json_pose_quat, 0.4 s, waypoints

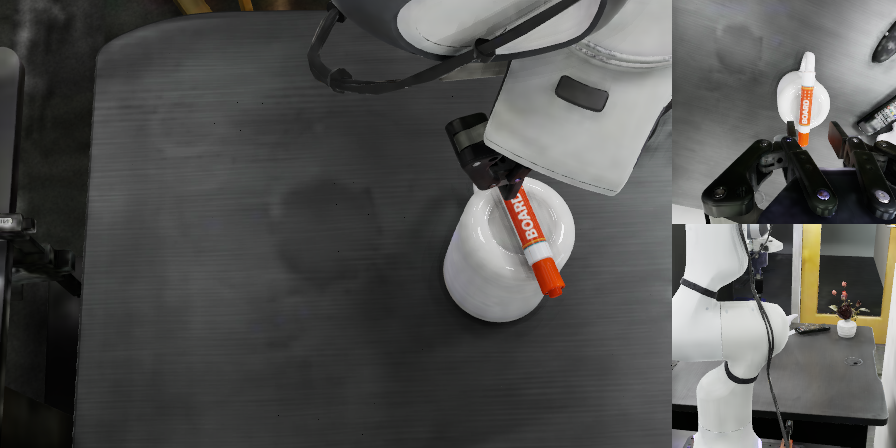R 618 30 216, 1 2 -100, 97 26 1, 40. Camera 468 -200 760, 3 35 -94, 100 -7 1
{"arm": {"position": [0.618, 0.030, 0.216], "rotation": [0.002, -0.610, -0.793, -0.008], "gripper": 0.040}}

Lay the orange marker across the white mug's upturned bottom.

{"arm": {"position": [0.624, 0.028, 0.214], "rotation": [0.001, -0.612, -0.791, 0.001], "gripper": 0.039}}
